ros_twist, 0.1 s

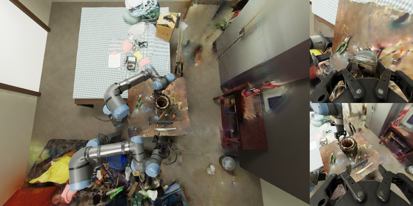R 595 156 423, 9 61 -78, 99 -14 0, 87. L 403 552 161, -25 -28 -93, 62 69 -37, 84. Camera 480 245 1391, -5 14 -99, 94 35 0

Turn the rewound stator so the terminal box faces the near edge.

right_twist: {linear: {x: 0.000, y: 0.000, z: 0.000}, angular: {x: 0.00, y: 0.00, z: 0.00}}
right_gripper: {position: 0.088}
left_twist: {linear: {x: -0.010, y: -0.012, z: -0.002}, angular: {x: 0.01, y: 0.01, z: 0.09}}
left_gripper: {position: 0.083}
